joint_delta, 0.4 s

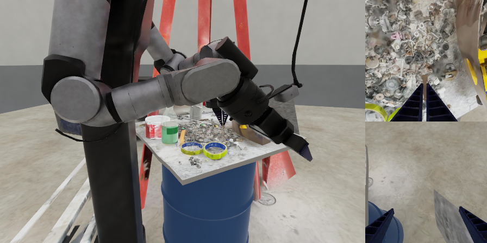R joints 1 -10 0 -119 -12 57 -94, 441 -232 104, 79 10 -60, 14 -99 2, 103. L joints -42 22 -40 -101 28 108 -51, 356 98 72, 15 15 -98, 99 -9 14, 8. Camera 129 -661 314, 8 95 -29, 100 -8 0

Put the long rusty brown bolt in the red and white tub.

L520605475355641515361492
